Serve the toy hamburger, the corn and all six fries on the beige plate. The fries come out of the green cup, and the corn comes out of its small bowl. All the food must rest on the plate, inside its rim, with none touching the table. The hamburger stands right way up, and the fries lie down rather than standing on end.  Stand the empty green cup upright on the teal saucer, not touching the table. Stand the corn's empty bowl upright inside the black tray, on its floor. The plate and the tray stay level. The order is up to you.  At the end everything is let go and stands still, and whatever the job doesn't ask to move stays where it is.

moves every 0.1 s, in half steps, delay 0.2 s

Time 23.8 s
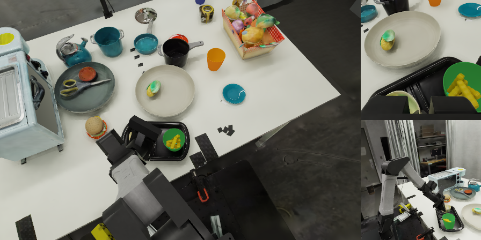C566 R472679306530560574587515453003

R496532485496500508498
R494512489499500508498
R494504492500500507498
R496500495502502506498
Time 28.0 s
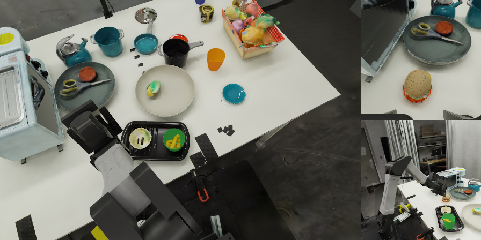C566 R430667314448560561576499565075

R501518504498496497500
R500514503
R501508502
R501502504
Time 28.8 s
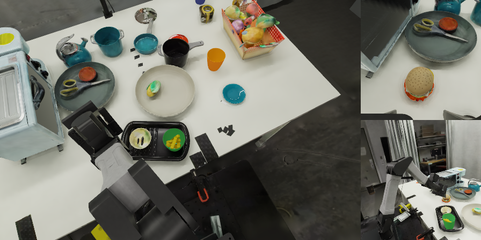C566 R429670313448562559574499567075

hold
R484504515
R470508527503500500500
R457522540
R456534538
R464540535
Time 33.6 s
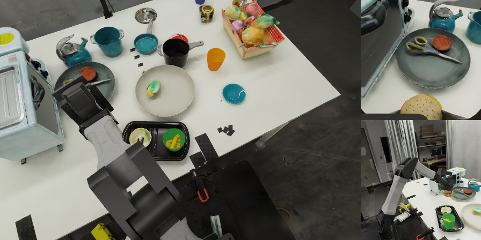C566 R423663331447561560574498567062

R503512498
R503514498
R503512498
R503512498
R502508499
R503504500
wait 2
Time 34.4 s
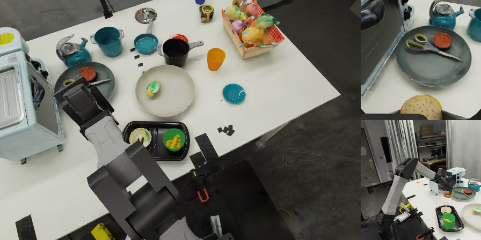C566 R423665330448562559574498567062

hold
R518500511500506500490
R538502521500510500490
R572500543500518500490
R605494564500526500490
R630482587503534500490
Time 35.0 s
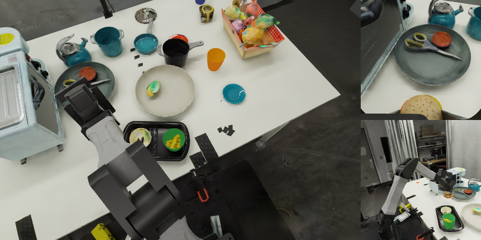C566 R426666331450563559575498566062

R641474594504536502490
R644478592503538500490
R642484589502538499490
R639482588502538499490
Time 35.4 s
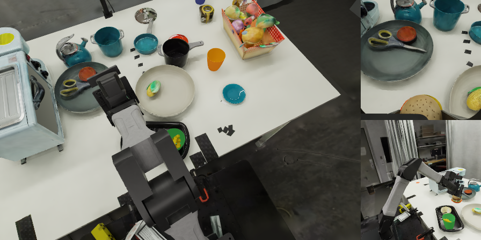C566 R450667345462563568586498550062

R638488587499538498490
R641492582496538498490
R644494579494538499490
R636500581497536500490
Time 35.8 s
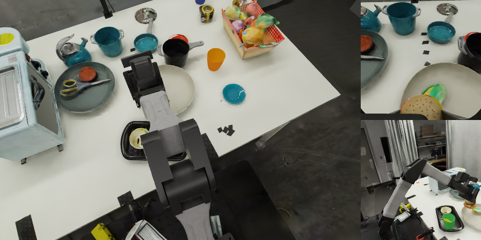C566 R474665360476562575594497533062

R626504581500534500490
R580532567503524500490
R542558549504516502490
R508572527501508502490
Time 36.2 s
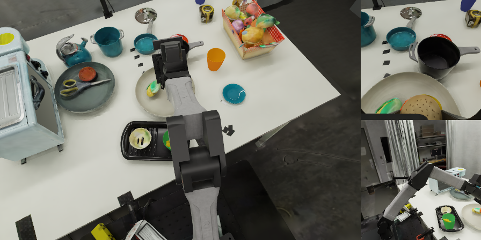C566 R496666374490560580599496516062

R489568518
R490548510500504503490
R492528506502504503490
R497522500
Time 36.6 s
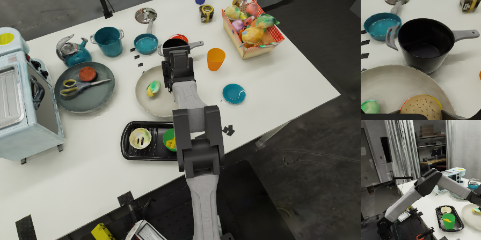C566 R498680376491562578599496514062

R498522497
R495512494495502504490
R491502494
R492504493495500504514
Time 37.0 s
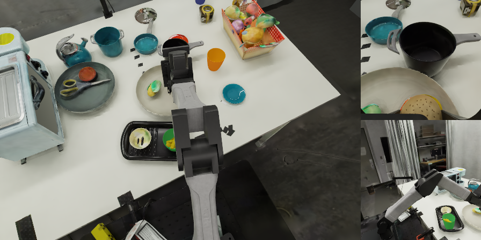C566 R497680377491560579599497514062

R494504495495502504506
R494506495495502504511
R494506495
R494506495495502504506
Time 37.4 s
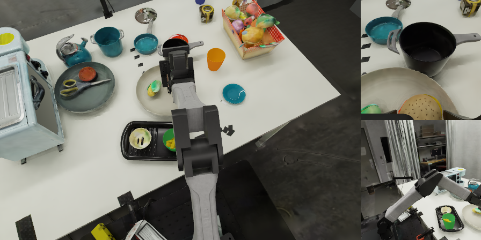C566 R497680377491560579599497514069

R494506495
R494506495
R494506495
R494504495
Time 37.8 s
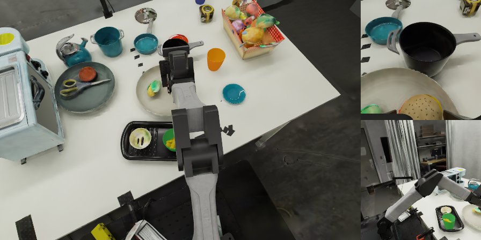C566 R497680377491560579599497513075

R495502496
R496500498
hold
hold
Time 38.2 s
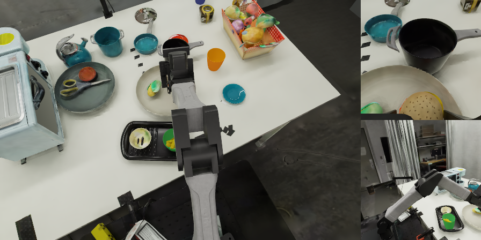C566 R497681376491562578599498513075

hold
R502482489
R502466476
R508446457504502499500
R512416446509506498500
R510370430519518498500
R508336424530530497500
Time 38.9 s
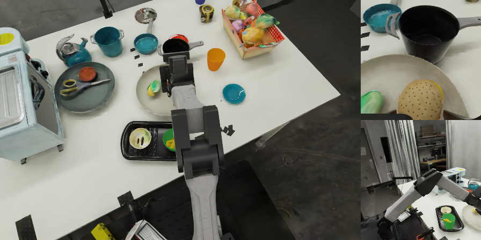C566 R498684366491568573599499513075

R504330399536542495500
R504340385538552494500
R508370367540560493500
R514396352537568492500
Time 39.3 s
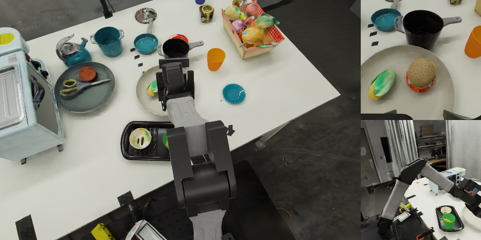C566 R496665347503562578600495500075

R517432340537576492500
R517452332538582491500
R512486339538578491500
R512514346537574490500
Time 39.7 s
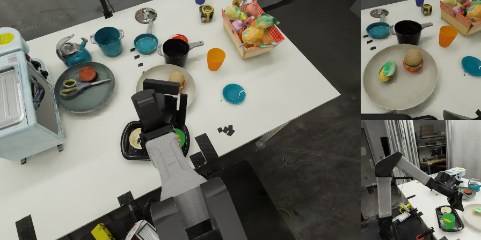C566 R491655321527551582596492473075

R518534374532564489500
R524542399526556488500
R526546428522546489500
R519536448520536493500
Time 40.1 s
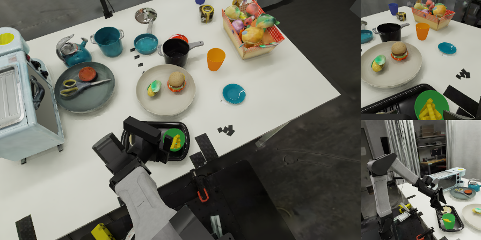C566 R485661299550540577586493449075

R509518468522528496500
R500510480520520500500
R498506491517514500500
R500502497514510499500
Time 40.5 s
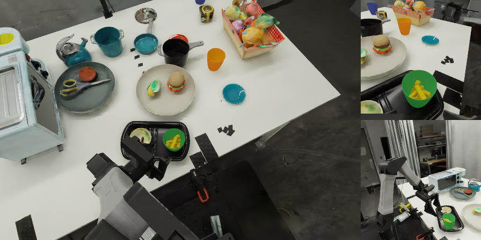C566 R484669292562535570577492437075

R504494502512506499500
R505488504510502500500
R505484504510500500500
R505486504509500498500
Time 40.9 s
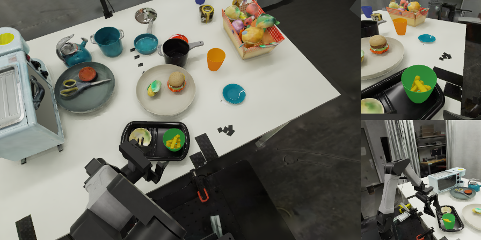C566 R483671291564534569574495433075

R505486504509500498500
R506486505508500497500
R505488504506500498500
R504490502
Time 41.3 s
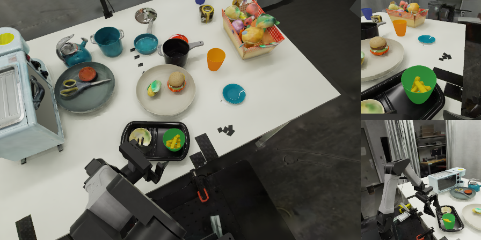C566 R483670291564532570574496433075

R503494500
R503496500
R502496499
hold
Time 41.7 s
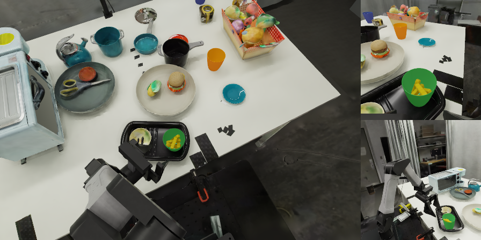C566 R484670292565530570574496433075

R500496500
hold
hold
hold
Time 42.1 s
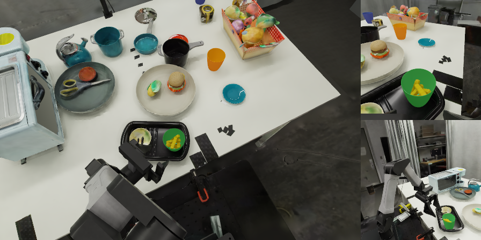C566 R484669291564530570574496433075

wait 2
R499512516504500505500
R500524530507500510500
R505540544507500510500
R508550554509498508500
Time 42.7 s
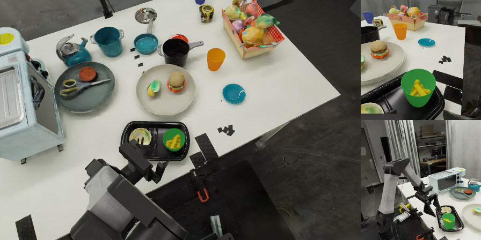C566 R484671292564531571575497434075

R511552554505496506500
R516556551500494503500
R518548547496494498500
R518538544494494499500
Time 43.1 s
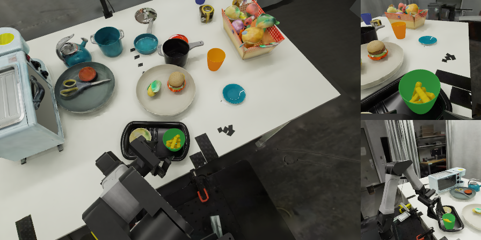C566 R489676298564530571574502433075

R517530540494494499500
R518526534493494500500
R519528526492494499500
R519530516489496498500
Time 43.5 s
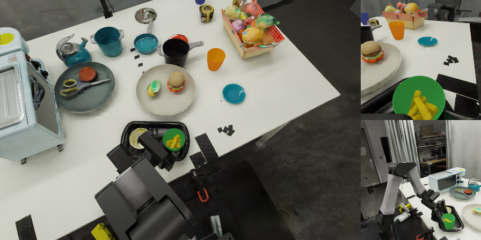C566 R494678303565530570573501432075

R510530507489494498500
R504528502489494498500
R496526498489494496500
R492524496491494494500
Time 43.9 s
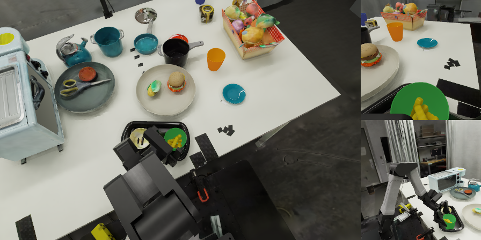C566 R496679306565530570573501432075

R495524496491496494500
R498524497491496494500
R499524498491496494482
R498524497491496494482
R498524497492496496484
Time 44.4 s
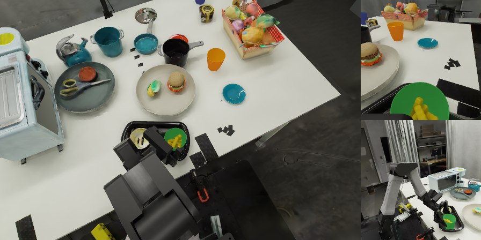C566 R496679306565530570574500432073

R498524497492498496485
R501510492488496494485
R506494485482496493485
R504462492481496494490
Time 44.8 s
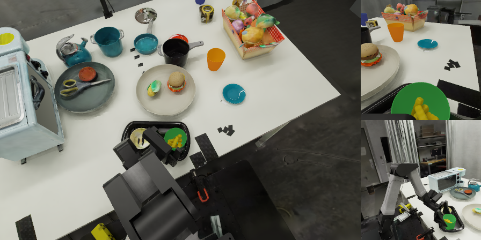C566 R496679306566528570573499432072

R503432500484494495490
R495414524492496499490
R489406546502498503490
R489422548506500505490
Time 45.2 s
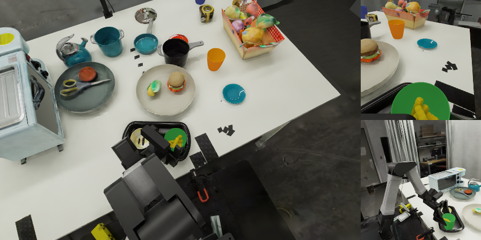C566 R496673305564531570575491435072

R494438539508502507490
R497458520504500505490
R498468511
R499470508504500505490
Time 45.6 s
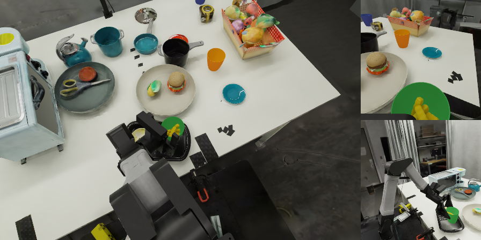C566 R495666312564531570575493434072

R499470508506502505490
R498468511508502507490
R498468511508502507490
R498470511508502507490
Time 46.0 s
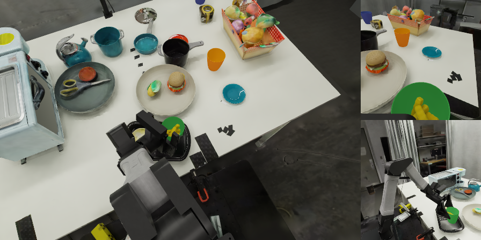C566 R495666311564532570575491435072

R496480508506502505490
R497494502
R500504497
R502506496
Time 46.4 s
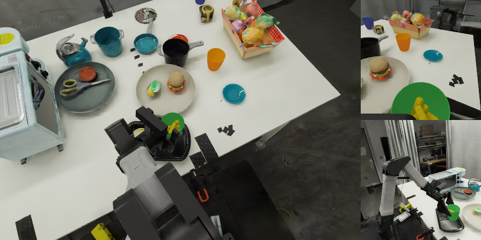C566 R494662313564531570575496434072

R500506497
R500504497
R502504499
R502504499
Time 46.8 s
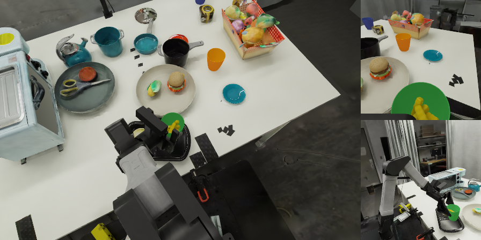C566 R494662313564531570575496434072

R502504499
R502504499
R502504499
R502504499
R502504499
R502504499
R502504499
R502504499
R500504497
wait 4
R493510498490498507490
R486520495479498516490
R461516514469500538490
R438508534462502559490
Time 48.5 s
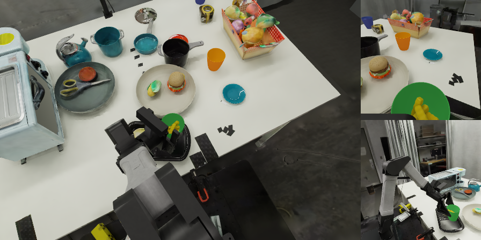C566 R494664312563535570575495434072

R414502559460506577490
R402510563458504587490
R395530564456502591490
R392544559454500592490
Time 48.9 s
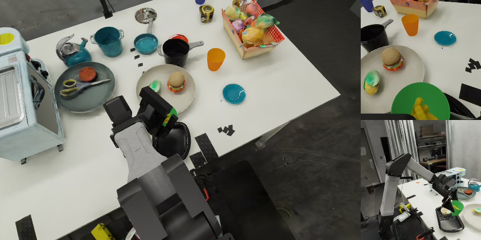C566 R483662325548561563572513432072

R412550546456496591490
R430546537457494590490
R470534517460494587490
R496522511464494585490
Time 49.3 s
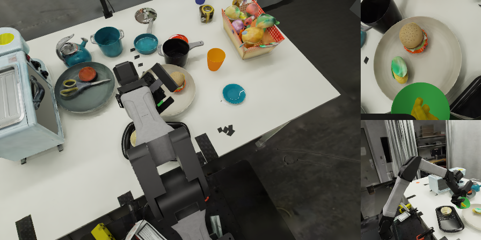C566 R470669338515586549562531428072

R508514501467496580490
R506508501469496576490
R494504499472494569490
R489500498475494564490
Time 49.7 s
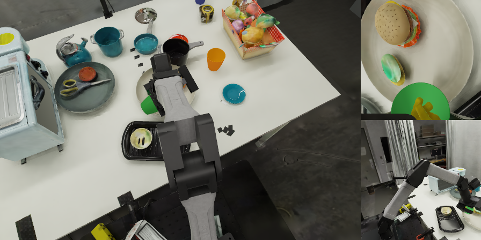C566 R476674341483592535545539420072

R477494492479494556490
R474490489481494552490
R473484490483496548490
R475482494484498545490
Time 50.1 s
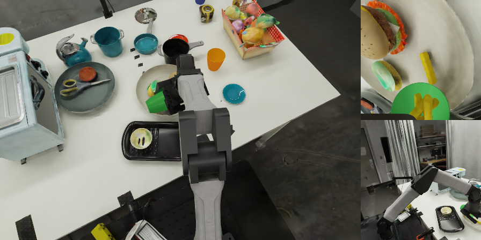C566 R476677341459587525535541415072

R472480493484498542490
R476480495484500542490
R477476492484500542490
R476472491482500543490
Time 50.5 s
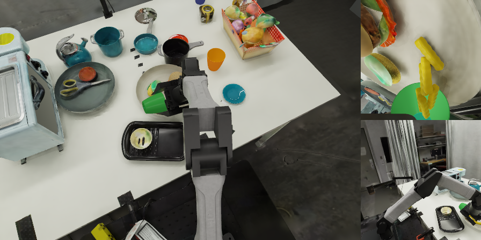C566 R472676340442579519528541413072

R476462491482500543490
R478454494482500543490
R483456498485500536490
R488462501489500528490
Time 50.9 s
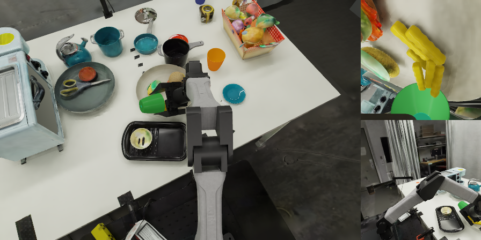C566 R469673339429569514520539410072

R493474500490500520490
R496484498492500513490
R496490498492500509490
R499494498492502506490
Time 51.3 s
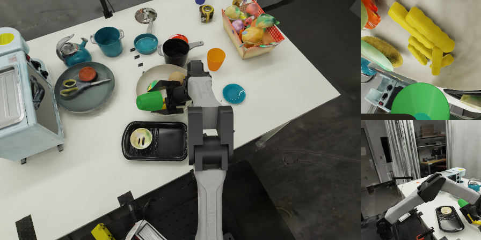C566 R468669339423562512516539409072

R499494498494502505490
R500496500
hold
hold
